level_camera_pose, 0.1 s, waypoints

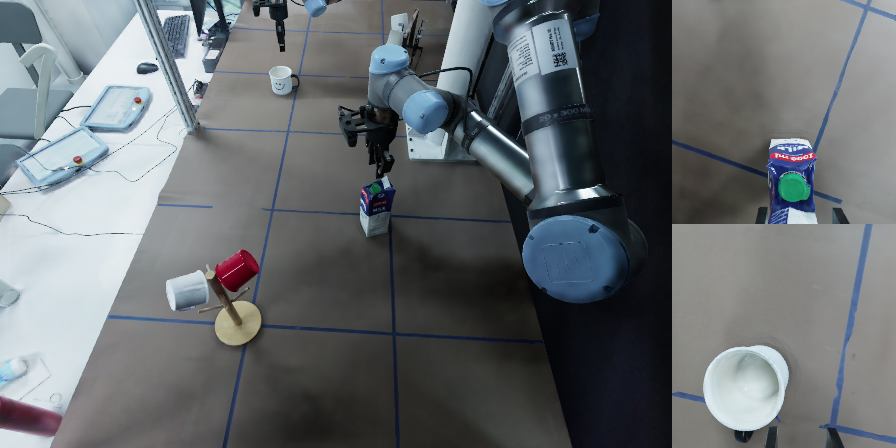R -224 830 1512, 1 99 -10, -10 10 99, 40. L 110 715 694, 0 100 0, -29 0 96, 49. Camera 991, 0 81 58, 100 0 0
R444707628501599490490510599040 L527679424500600500471500596049

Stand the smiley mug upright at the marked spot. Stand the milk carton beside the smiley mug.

R440709620501599489490511599040 L528678425500600500471500596049
